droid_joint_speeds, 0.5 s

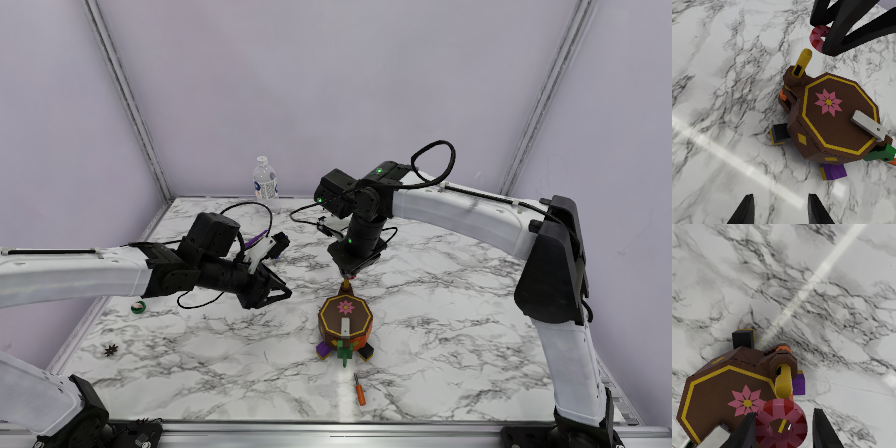R joints 54 122 117 -72 4 13, 283 -33 153, 19 15 -97, 65 -76 1, 29. L joints -40 81 44 -6 25 2, 247 105 133, 26 -74 -62, -83 -50 25, 34. Camera -174 1 659, 77 -1 -64, 0 -100 1

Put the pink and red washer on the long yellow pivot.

[-0.01, 0.00, -0.07, 0.08, -0.01, -0.03, 0.81, 0.00, 0.00, 0.00, 0.00, 0.00, 0.00, 0.64]
